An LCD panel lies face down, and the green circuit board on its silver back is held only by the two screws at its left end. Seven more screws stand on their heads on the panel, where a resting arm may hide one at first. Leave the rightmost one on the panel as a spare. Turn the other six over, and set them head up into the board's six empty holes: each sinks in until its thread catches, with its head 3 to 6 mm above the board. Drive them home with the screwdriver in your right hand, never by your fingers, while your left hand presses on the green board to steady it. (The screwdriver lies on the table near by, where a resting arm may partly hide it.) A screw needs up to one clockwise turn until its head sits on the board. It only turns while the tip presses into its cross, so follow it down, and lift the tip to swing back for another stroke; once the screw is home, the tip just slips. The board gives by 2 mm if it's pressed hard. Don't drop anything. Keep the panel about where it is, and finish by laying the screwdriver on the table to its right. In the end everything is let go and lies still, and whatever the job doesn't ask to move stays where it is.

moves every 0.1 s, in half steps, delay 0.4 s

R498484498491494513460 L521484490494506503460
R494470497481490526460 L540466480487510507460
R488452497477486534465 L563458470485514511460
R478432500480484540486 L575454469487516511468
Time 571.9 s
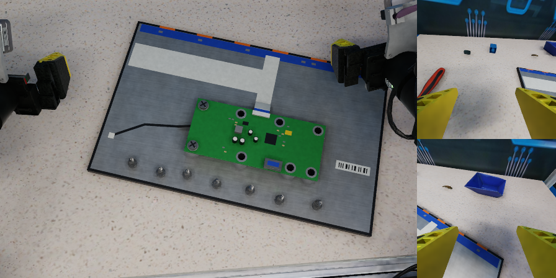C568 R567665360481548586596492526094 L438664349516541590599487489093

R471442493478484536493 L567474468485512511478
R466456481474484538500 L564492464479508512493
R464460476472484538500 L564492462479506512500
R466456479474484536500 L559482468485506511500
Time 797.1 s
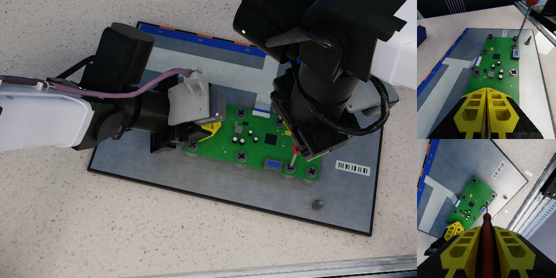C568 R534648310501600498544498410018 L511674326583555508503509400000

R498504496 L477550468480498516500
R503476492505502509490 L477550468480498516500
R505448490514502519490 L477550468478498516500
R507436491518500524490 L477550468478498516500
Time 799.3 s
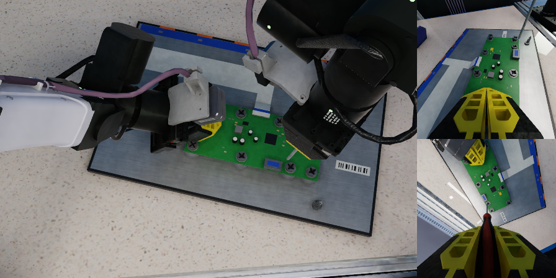C568 R536641308495600503555500584018 L511674326583555508503509400000

R498476498516328498490 L477550468478498516500
R498476496516328498490 L477552468478498516500
R498474496516328498490 L477552468478498516500
R517474494512380501490 L477552468478498516500
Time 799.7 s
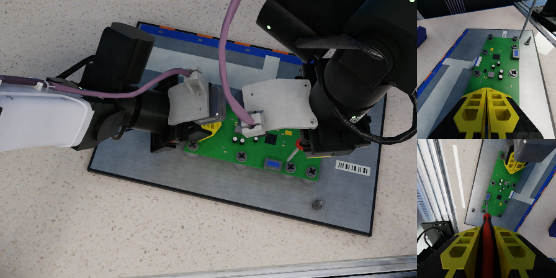C568 R536641308496600504478495597018 L511674326583555508503509400000

R537472490506430505490 L477552468478498516500
R554470485501472508490 L477550468478498516500
R564466482499494510490 L477552468478498516500
R544480484497498506490 L477552468478498516500
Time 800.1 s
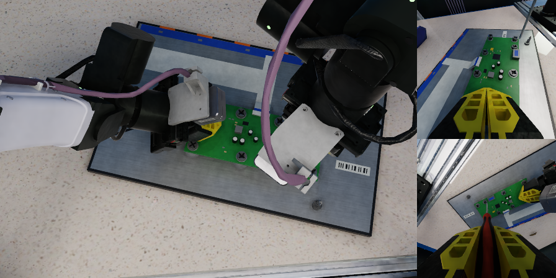C568 R537641309496600506416494554018 L511674326583555508503509400000

R519494486498494504490 L477550468478498516500
R501504490500490502490 L477552468478498516500
R494506497502490502490 L477552468478498516500
R490508503502492502490 L477550468478498516500
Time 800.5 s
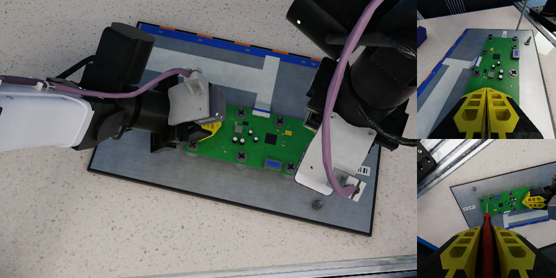C568 R544640309496600507409493540018 L511674326583555508503509400000

R487510507498492500490 L477552468478498516500
R487512505496494500490 L477552468478498516500
R490510503496494500490 L477552468478498516500
R492500501 L477552468478498516500
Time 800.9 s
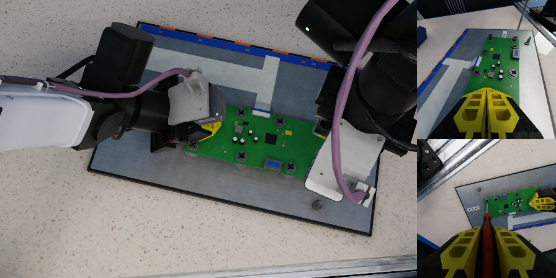C568 R546643308498600505408496539018 L511674326583555508503509400000

R494498501498494502490 L477552468478498516500
R494502501498494500490 L477550468478498516500
R494508501494494497490 L477550468478498516500
R492514501492494497490 L477550468478498516500
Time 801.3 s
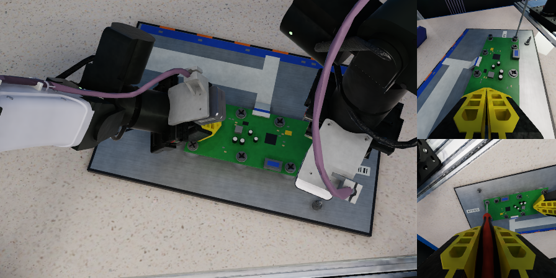C568 R545647309501600502408501539018 L511674326583555508503509400000

R494512501494494497490 L477550468478498516500
R494512499496494498490 L477550468480498516500
R496512500496496500490 L477550468480498516500
R496512500496496500490 L477550468478498516500
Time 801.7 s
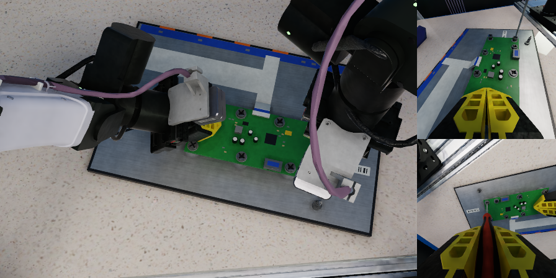C568 R544647309502600501408502539018 L511674326583555508503509400000

R496512500496496500490 L477550468478498516500
R496512500496496500490 L477550468480498516500
R496512500496496500490 L477550468480498516500
R496512500496496500490 L477550468478498516500
R496512500496542498490 L477550468478498516500
R496512500498588498490 L477550468478498516500
R496512500498626498490 L477550468480498516500
R496512500498648496490 L477550468478498516500
R494512499500658496490 L477550468478498516500
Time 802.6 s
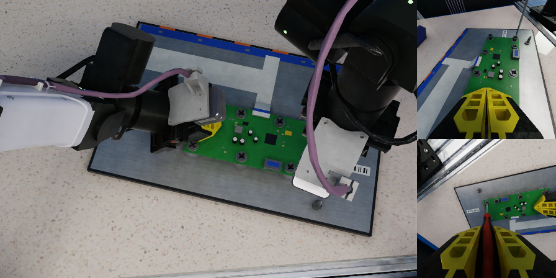C568 R544647309503600500408502540018 L511674326583555508503509400000

R494510499500664496490 L477550468478498516500
R494510499500666498490 L477550468480498516500
R494510499500668498490 L477550468478498516500
R494510501502670498490 L477550468478498516500
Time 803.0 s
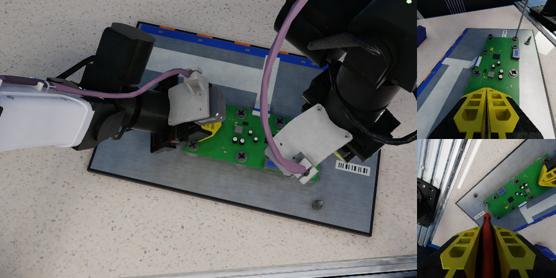C568 R544647309504600499442503582018 L511674326583555508503509400000

R494508501502670498490 L477550468478498516500
R494508501502670498490 L477550468478498516500
R494508503502670498490 L477550468478498516500
R494508503504670498490 L477550468480498516500
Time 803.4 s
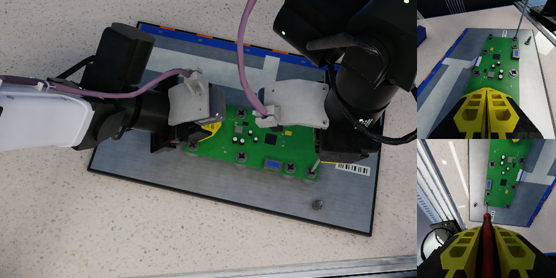C568 R544647308504600497517502598018 L511674326583555508503509400000

R493508505504670496490 L477550468480498516500
R495506506504670496490 L477550468478498516500
R495506506504670496490 L477550468478498516500
R497506506504670496490 L477550468478498516500
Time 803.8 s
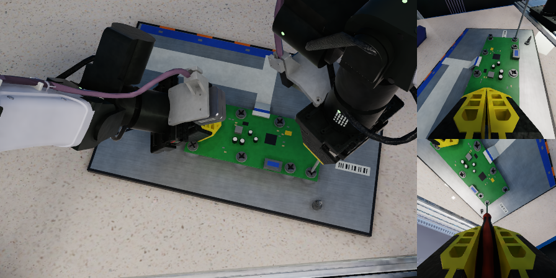C568 R543647308502600496583500556018 L511674326583555508503509400000

R497506506504672496490 L477550468480498516500
R498506502504626496490 L477550468480498516500
R496506496502580498490 L477550468478498516500
R498506496502542498490 L477550468478498516500
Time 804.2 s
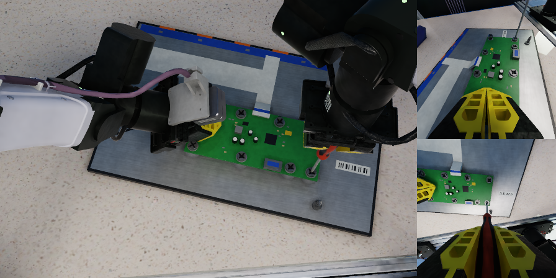C568 R542648308501600496598499479018 L511674326583555508503509400000

R498506496500522498490 L477550468478498516500
R500506496500512500490 L477550468480498516500
R500506498500506500490 L477550468478498516500
R500506498 L477550468478498516500
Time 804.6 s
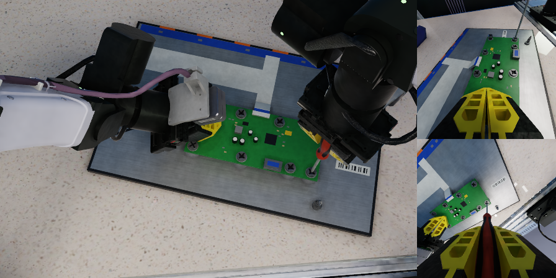C568 R542648308500600497571498429018 L511674326583555508503509400000

R500506498 L477550468478498516500
R500506498 L477550468480498516500
R500506498 L477550468480498516500
R502486496505502509490 L477550468478498516500
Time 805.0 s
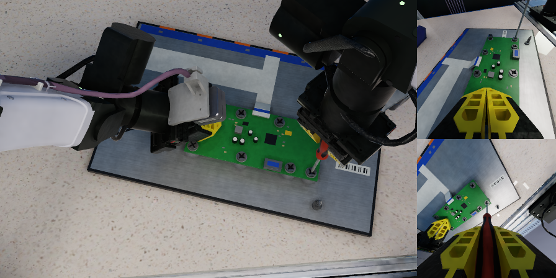C568 R542648308500600498567498425018 L511674326583555508503509400000

R505466494513502515490 L477550468478498516500
R505456492516502520490 L477550468478498516500
R505448494518502520490 L475550467480498516500
R500454498517456516490 L475552467478498516500
R498466498515410509490 L475552467478498516500
R498474500516370504490 L475550467480498516500
R498476500516348502490 L475550467480498516500
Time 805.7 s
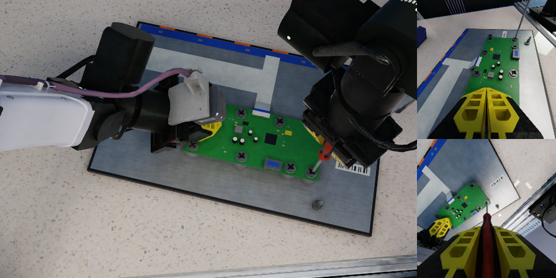C568 R543646308497600501566502425018 L511674326583555508503509400000

R498476500516336502490 L475552467478498516500
R498476500516330500490 L475552467478498516500
R498476500516328500490 L475552467478498516500
R496476500516326500490 L475552467480498516500
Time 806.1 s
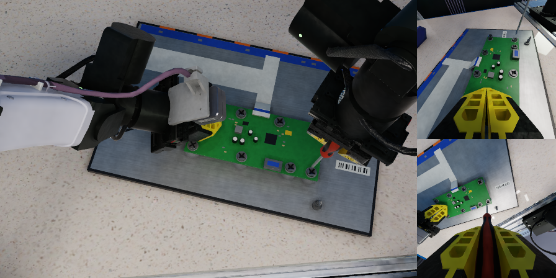C568 R543644307495600503589506454018 L511674326583555508503509400000

R496476500516326500490 L475552467480498516500
R496476500516326500490 L475552467478498516500
R498476500516326500490 L475550467478498516500
R498476502516326500490 L475552467478498516500
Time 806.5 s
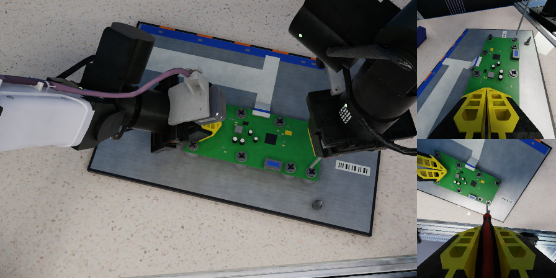C568 R543644306496600502596503529018 L511674326583555508503509400000

R498476500516324500490 L475552467480498516500
R496476500516324500490 L475550467480498516500
R496476500516326500490 L475552467478498516500
R496476500516326500490 L475552467478498516500
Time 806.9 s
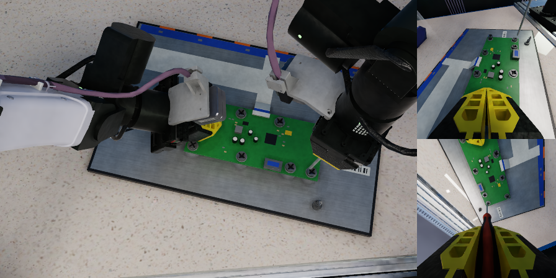C568 R544644306497600502545499589018 L511674326583555508503509400000

R496476500516326500490 L475552467478498516500
R496476500516326502490 L475550467480498516500
R500470520512380503490 L475550467480498516500
R504464541507436507490 L475552467478498516500
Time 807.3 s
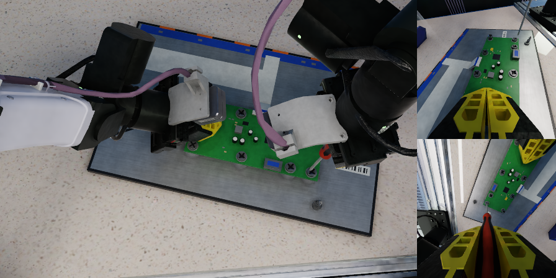C568 R544644307498600503466496594018 L511674326583555508503509400000

R510458559505480511490 L475552467478498516500
R513454572503504510490 L475552467478498516500
R518454568499514510490 L475552467478498516500
R520456560497518510490 L475552467480498516500
